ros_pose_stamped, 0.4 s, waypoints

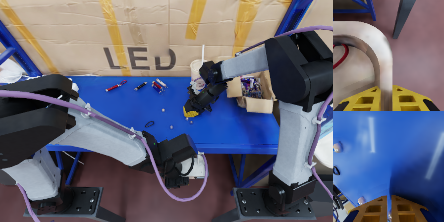R 323 -78 12, -16 63 -76, 6 -76 -65, 0. L 79 -62 -28, -2 -48 -88, -100 1 2, 5. Camera -89 -7 542, 63 2 -78, 1 -100 -2
right_pose: {position: {x: 0.3232, y: -0.0780, z: 0.0117}, orientation: {x: -0.936, y: -0.058, z: 0.066, w: 0.341}}
right_gripper: {position: 0.0000}
left_pose: {position: {x: 0.0786, y: -0.0619, z: -0.0282}, orientation: {x: 0.684, y: -0.687, z: 0.167, w: 0.182}}
left_gripper: {position: 0.0054}

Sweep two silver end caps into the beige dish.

right_pose: {position: {x: 0.3218, y: -0.0712, z: 0.0115}, orientation: {x: -0.932, y: -0.063, z: 0.030, w: 0.356}}
left_pose: {position: {x: 0.0785, y: -0.0620, z: -0.0282}, orientation: {x: 0.684, y: -0.686, z: 0.168, w: 0.181}}
left_gripper: {position: 0.0000}
